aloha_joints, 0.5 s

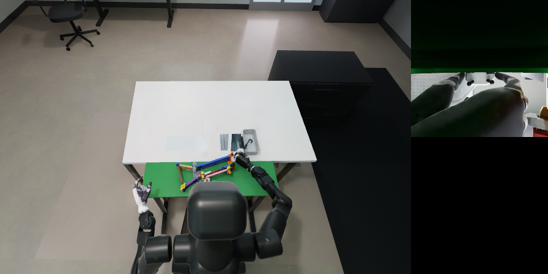R joints -42 -35 56 37 -115 12 -26, 593 -242 12, 92 -14 -36, 15 99 1, 46, tips 2 83 169, 2 146 186, -10 96 122, -27 101 119, -48 106 117. L joints 13 25 3 -25 -37 -5 28, 360 342 168, 77 -49 41, 55 83 -3, 54, tips -5 91 166, -4 160 173, 7 110 114, 24 113 115, 42 111 114. Camera -88 40 1249, 56 -3 -83, -4 -100 1
[0.231, 0.440, 0.046, -0.437, -0.645, -0.082, 0.488, 0.56, -0.005, 0.091, 0.166, -0.004, 0.160, 0.173, 0.007, 0.110, 0.114, 0.024, 0.113, 0.115, 0.042, 0.111, 0.114, -0.729, -0.608, 0.970, 0.646, -2.011, 0.213, -0.459, 0.50, 0.002, 0.083, 0.169, 0.002, 0.146, 0.186, -0.010, 0.096, 0.122, -0.027, 0.101, 0.119, -0.048, 0.106, 0.117]

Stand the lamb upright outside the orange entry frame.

[0.231, 0.440, 0.046, -0.437, -0.645, -0.082, 0.488, 0.60, -0.005, 0.092, 0.166, -0.004, 0.159, 0.173, 0.007, 0.110, 0.114, 0.024, 0.113, 0.115, 0.042, 0.111, 0.114, -0.733, -0.565, 0.887, 0.713, -2.068, 0.197, -0.517, 0.00, 0.002, 0.083, 0.169, 0.002, 0.146, 0.186, -0.010, 0.096, 0.122, -0.027, 0.101, 0.119, -0.048, 0.106, 0.117]
